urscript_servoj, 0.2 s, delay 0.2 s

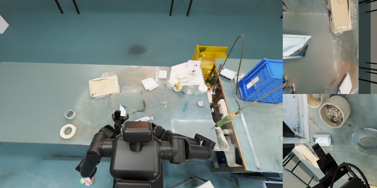R joints -10 -58 57 -156 82 4 56, 245 -9 206, 54 59 -60, -4 73 68, 12. L joints 27 24 -13 -140 30 41 35, 362 177 92, 85 -1 -53, -1 -100 0, 107. Camera -120 -34 1335, 49 2 -87, 4 -100 0
servoj([-0.1798, -1.0209, 1.0000, -2.7198, 1.4359, 0.0736, 0.9715]) # right
rq_move(226) # right
servoj([0.4713, 0.4253, -0.2291, -2.4450, 0.5284, 0.7081, 0.6123]) # left
rq_move(0) # left

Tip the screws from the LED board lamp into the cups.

servoj([-0.3474, -0.9883, 0.8021, -2.6280, 0.8871, 0.1515, 1.0607]) # right
rq_move(255) # right
rq_move(1) # left
